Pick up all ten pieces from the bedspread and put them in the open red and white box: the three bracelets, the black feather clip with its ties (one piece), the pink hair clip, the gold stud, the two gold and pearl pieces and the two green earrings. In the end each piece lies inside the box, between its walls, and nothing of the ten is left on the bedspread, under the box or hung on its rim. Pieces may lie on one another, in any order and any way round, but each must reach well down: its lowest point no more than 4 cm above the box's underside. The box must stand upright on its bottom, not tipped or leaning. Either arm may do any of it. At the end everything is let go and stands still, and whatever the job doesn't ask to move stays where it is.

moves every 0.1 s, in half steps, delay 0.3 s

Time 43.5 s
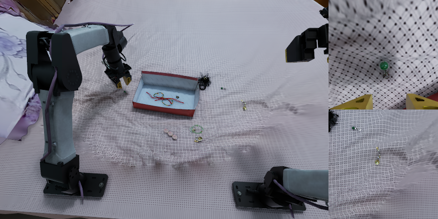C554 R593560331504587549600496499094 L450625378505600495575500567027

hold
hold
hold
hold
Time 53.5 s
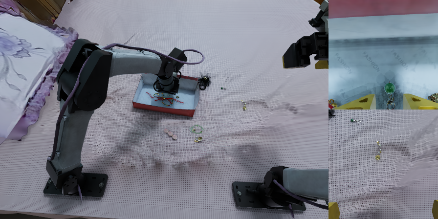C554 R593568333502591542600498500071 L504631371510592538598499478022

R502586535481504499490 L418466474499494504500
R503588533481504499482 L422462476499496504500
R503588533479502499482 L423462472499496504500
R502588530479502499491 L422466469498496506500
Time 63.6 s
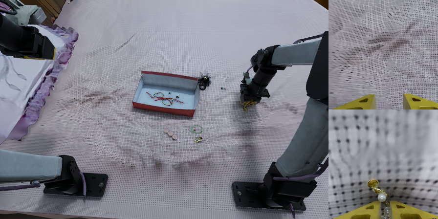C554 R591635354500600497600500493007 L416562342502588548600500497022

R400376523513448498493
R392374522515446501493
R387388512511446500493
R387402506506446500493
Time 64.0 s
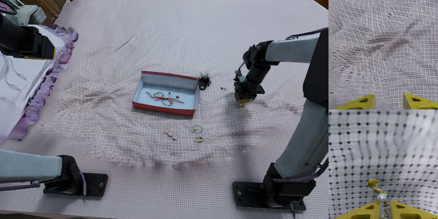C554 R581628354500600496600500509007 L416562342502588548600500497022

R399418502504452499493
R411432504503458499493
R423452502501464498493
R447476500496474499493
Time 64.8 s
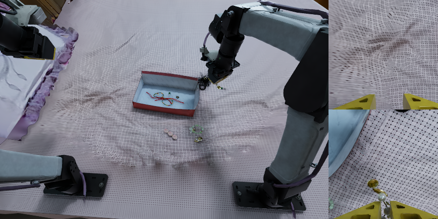C554 R549604358499600505585498553007 L416562342502588548600500497022

R433494503501472498494
R434504506499472497493
R421510512501468498493
R438510512501474498493
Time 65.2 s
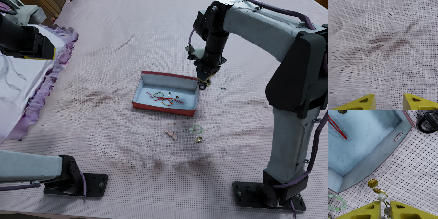C554 R537601360499600505576498565007 L416562342502587548600500497022

R443528505499472497494
R451544506499470497494
R443560511499466497494
R456548516501474498494
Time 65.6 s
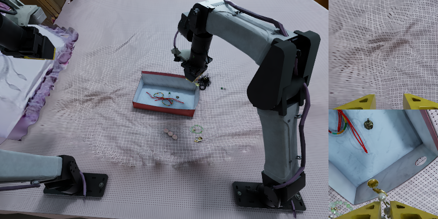C554 R526603360498600505566498575007 L416562342502587548600500497022

R463556519502474501494
R472554518504474501494
R481558518504472501494
R484564513500474500493
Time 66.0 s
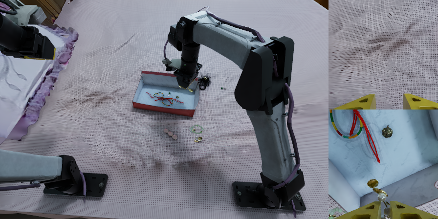C554 R520611360501600500556500583007 L416562342502587548600500497022

R484556513500478500493
R485548512500482500494
R488540509502484501494
R491538507500486500494
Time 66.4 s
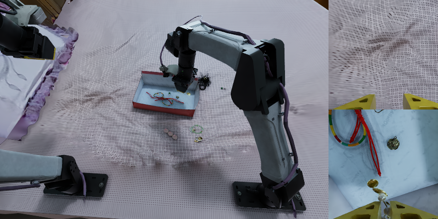C554 R519618361502600499547500588007 L416562342502587548600500497022

R494536506500486500493
R493532508502488501493
R494532506500488500494
R494534504500488500493
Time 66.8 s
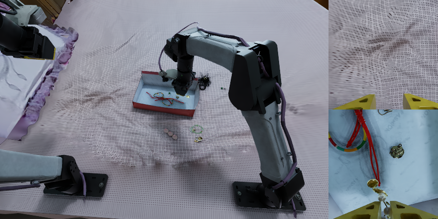C554 R518623361502600498541500591007 L416562342502587548600500497022

R494528506500490500494
R494524506500492500494
R494520506
R494516506
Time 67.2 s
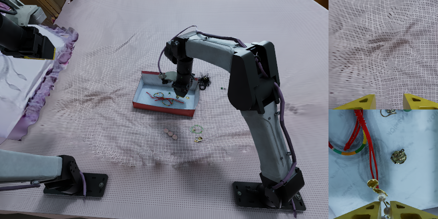C554 R518626361502600498537501593007 L416562342502587548600500497022

R494514506
R494512506
R496512505
R497508503
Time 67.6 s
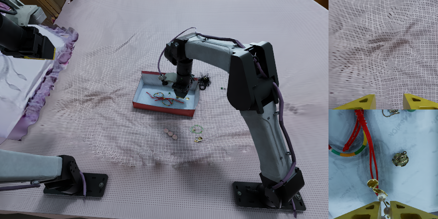C554 R518627361503600498536501593007 L416562342502587548600500497022

R497502501
hold
hold
hold
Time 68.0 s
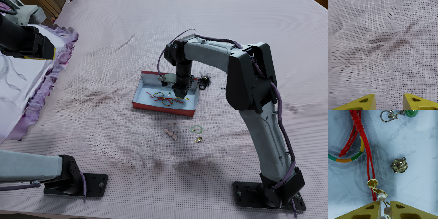C554 R518628362502600498535501594007 L416562342502587548600500497022

hold
R501500498500500500516
R503500499500500500516
R508472501504502501513
R511442504506502502500
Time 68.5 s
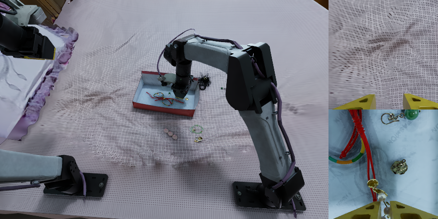C554 R518628362502600499534501594008 L416562342502587548600500497022

R527402512511504506500
R541362517514506507500
R567342527518506509500
R559368524516506508500
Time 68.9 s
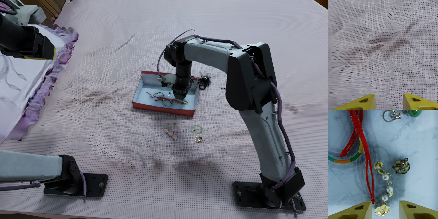C554 R518628361503600498534501594022 L416562342502587548600500497022

R578382520511506504500
R582422515506504500500
R591444518
R597458520
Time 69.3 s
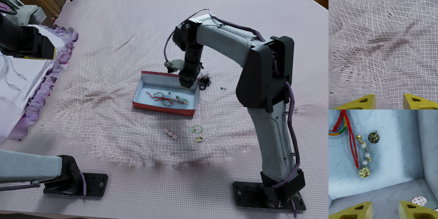C554 R525613366499600504537496593022 L416562342502587548600500497022

R598470523503502499500
R592482521
R587492517503500499500
R559492509
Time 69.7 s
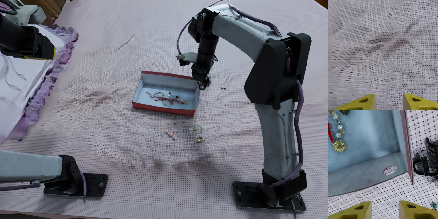C554 R538609370500600504540496592022 L416562342502587548600500497022

R556496516504500499505
R558502523506500500505
R571514528504502499500
R556512521
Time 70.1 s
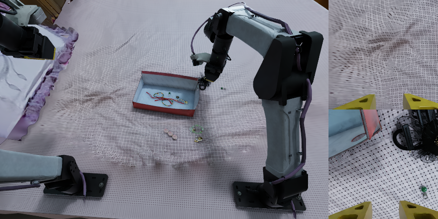C554 R551612372501600501542499591023 L416562342502587548600500497022

R558522521501502498500
R551534519
R549542518496500499500
R545540516
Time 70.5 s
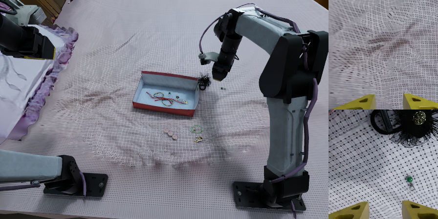C554 R560613375501600502543497590026 L416562342502587548600500497022

R539528514496502499500
R534518512
R526512511
R523506513
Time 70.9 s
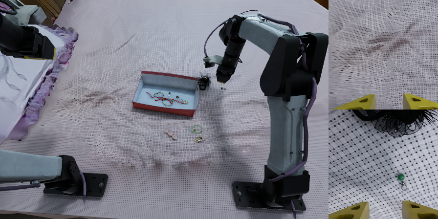C554 R566619377502600500543499590026 L416562342502587548600500497022

R524504515
R524506515502502501500
R525510513
R523508513
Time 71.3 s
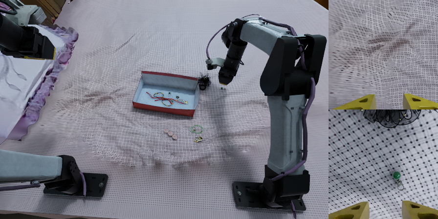C554 R569622378502600498542501591026 L416562342502587548600500497022

R517502511500502500500
R513496511
R509494510
R509492503
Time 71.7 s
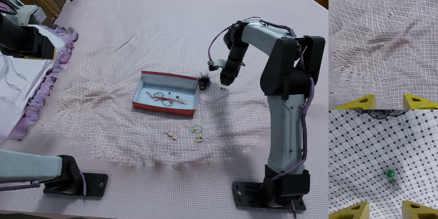C554 R572625379502600497543502590026 L416562342502587548600500497022

R510492502
R508494501
R507498498
R503500497
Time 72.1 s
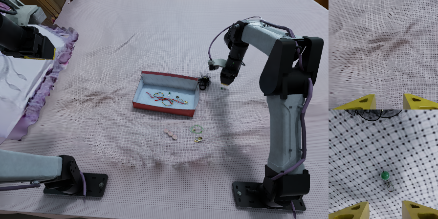C554 R572625380502600498543501590026 L416562342502587548600500497022

hold
hold
hold
hold
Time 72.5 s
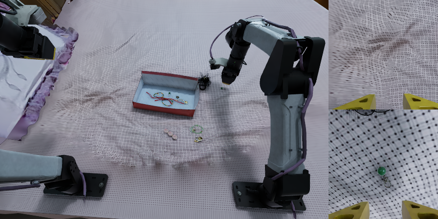C554 R573624380502600498544501590026 L416562342502587548600500497022

hold
R491514501
R486528503
R486530503
R489538502
R489538502
R489536502
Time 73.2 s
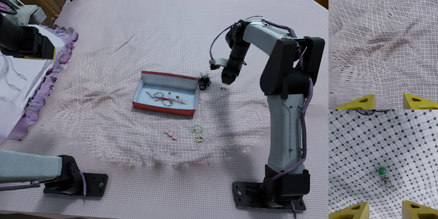C554 R573625380502600498544501590026 L416562342502587548600500497022

R486534503
R488528504
R488528504
R490528503
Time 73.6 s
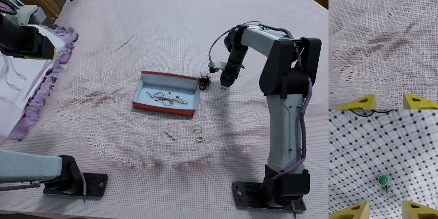C554 R573629380502600497543502590026 L416562342502587548600500497022

R491530501
R491526501
R491520501
R491516501
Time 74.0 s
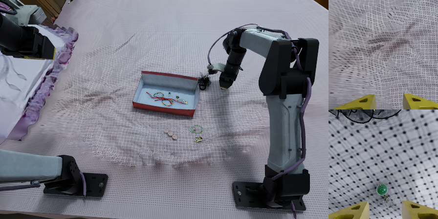C554 R573632380502600497543502590026 L416562342502587548600500497022

R492514499
R490512498
R491512497
R492508497
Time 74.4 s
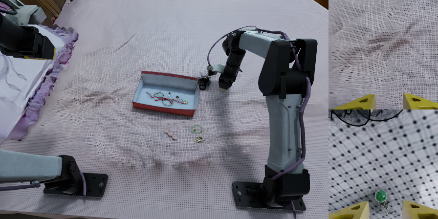C554 R573633380502600498543501590026 L416562342502587548600500497022

R496504501
hold
hold
hold
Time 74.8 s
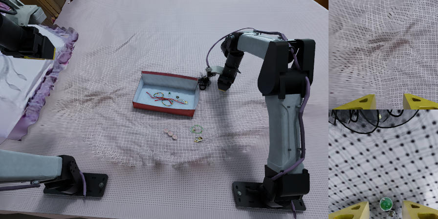C554 R572635380502600497544502590026 L416562342502587548600500497022

hold
hold
R500498500500500500473
R500498500500500500473
R500498500500500500490
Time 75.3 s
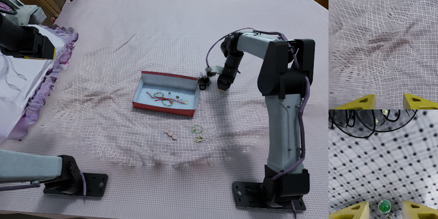C554 R571635380502600498544501590026 L416562342502587548600500497022

R500498500500500500492
R500498500500500500492
R500498500500500500492
R502472501504500501492
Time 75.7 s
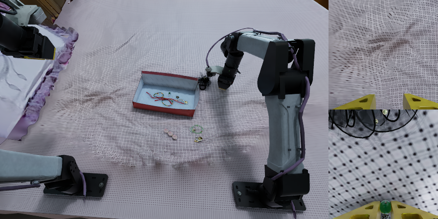C554 R571635380502600498544501590008 L416562342502587548600500497022

R502446501506498500492
R491408497510498502492
R479368494514496503492
R455340490518496504492
R460364494517496506492
R446376480514496507492
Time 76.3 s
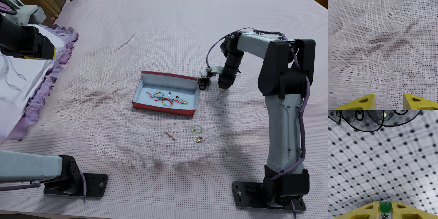C554 R571633379502600496544503590008 L416562342502587548600500497022

R432398465508496507492
R411400457505498508492
R402404458507498509492
R404412461509498512492
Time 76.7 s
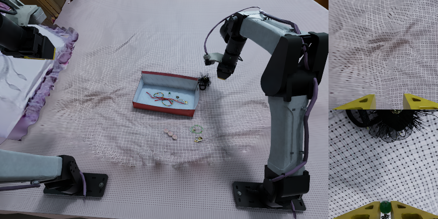C554 R564616378500600504541496591008 L416562342502587548600500497022

R418426462507500511492
R424442464505502510492
R421452467505502510492
R422456467505502510492
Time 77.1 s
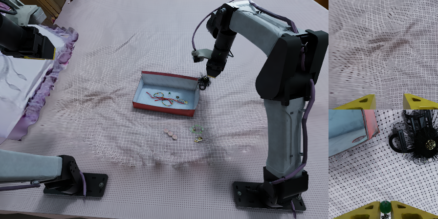C554 R548607372498600504537497593008 L416562342502587548600500497022

R417466465503502510492
R419476466501502509492
R424486470499502508492
R432508475495502507492
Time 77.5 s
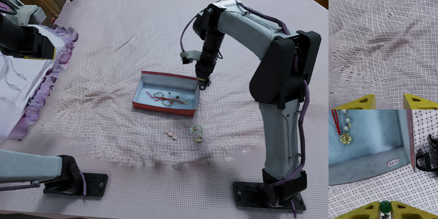C554 R536606367496600502536500593008 L416562342502587548600500497022

R439532480492502504492
R445552482489502502492
R457570491487502500492
R470570495487500500492
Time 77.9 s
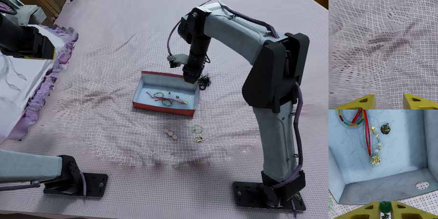C554 R524607362494600500535502594008 L416562342502587548600500497022

R481564499490500498492
R485554501492500499492
R487540500
R489532500496500501492
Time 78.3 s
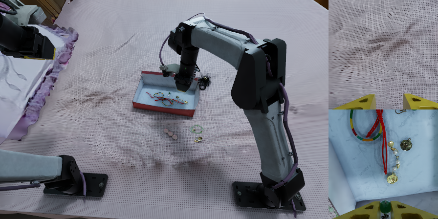C554 R518616359495600493534508594008 L416562342502587548600500497022

R492528499
R493528502495500502492
R495528502
R495526502496498501492
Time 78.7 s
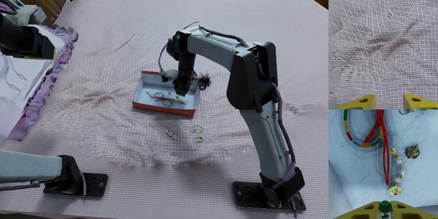C554 R518622359497599489535511593008 L416562342502587548600500497022

R497526503
R497524503496498501492
R497518503
R497512503
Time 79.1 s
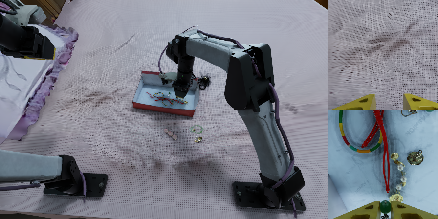C554 R517626359497599487535513593008 L416562342502587548600500497022

R496504505
R496500505
R494500504
R494500504
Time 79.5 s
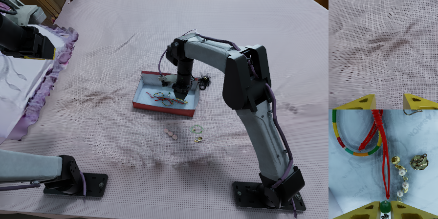C554 R518628359498599486535514593008 L416562342502587548600500497022

R496500505
R496500505
R497498503
hold
hold
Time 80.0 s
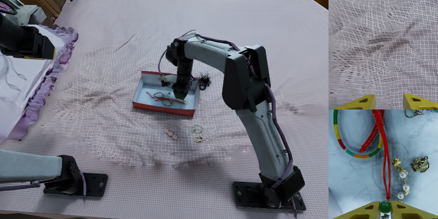C554 R517629359498599485534515593008 L416562342502587548600500497022

hold
R500498500500502500516
R500498500500502500516
R499470502506504502513
R501440504509506503500
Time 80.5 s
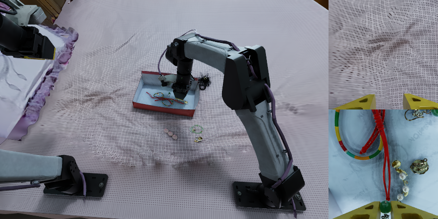C554 R517628359497599485534515593009 L416562342502587548600500497022

R498396493514510507500
R498354482520512509500
R495342443520516509500
R490350411519516507500
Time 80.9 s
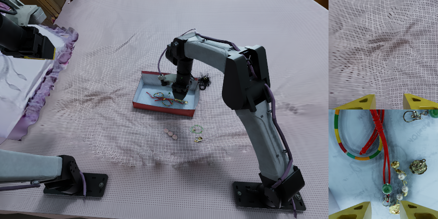C554 R516627359496599487534514593023 L416562342502587548600500497022

R487406389514516503500
R488462393510516502500
R492500410509518499500
R497504450511516500500
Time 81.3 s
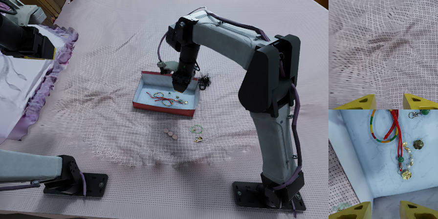C554 R515607352491599496538507592023 L416562342502587548600500497022

R493506461516516504508
R490510458519516505508
R492518440520516503505
R488508457518514504500
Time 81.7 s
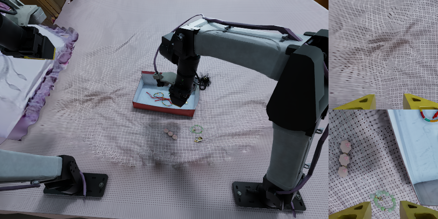C554 R513607335492600495541508591024 L416562342502587548600500497022

R488514468519514507505
R490520475517514506505
R496528471516514504500
R493522472514512503500
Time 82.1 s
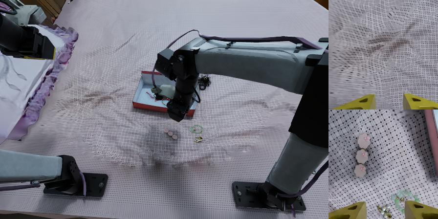C554 R511612324492600498544505590032 L416562342502587548600500497022

R491510484515510505500
R496504494515508505500
R499502497513508505500
R501502498511506504500
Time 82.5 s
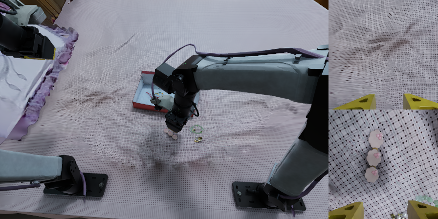C554 R510619318492600500547504588035 L416562342502587548600500497022

R501504496510506502500
R503502497510506502500
R504502495510504502500
R506504496510504502500
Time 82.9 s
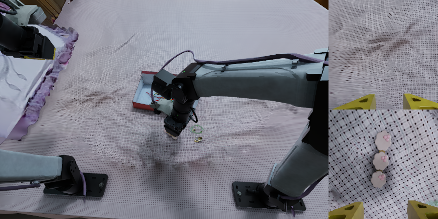C554 R509621316491600502548503587035 L416562342502587548600500497022

R505502498510504502500
R506494502510504502500
R505490504510504502500
R506488506510504502500
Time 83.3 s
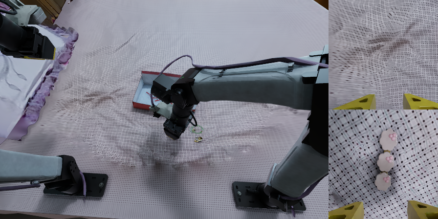C554 R509624314491600502549503587035 L416562342502587548600500497022

R507488505508504501500
R507488505508504501500
R507488505508504501500
R508490503508504501500
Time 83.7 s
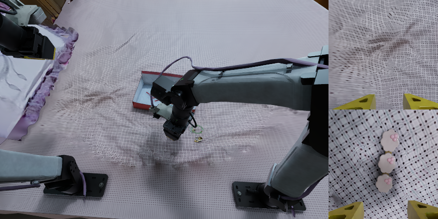C554 R508624314491600502549502587035 L416562342502587548600500497022

R506492502
hold
hold
hold
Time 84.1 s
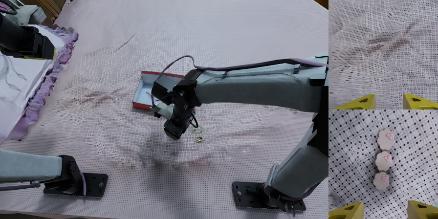C554 R509623315491599505550500587035 L416562342502587548600500497022

hold
hold
R486518503
R476532508
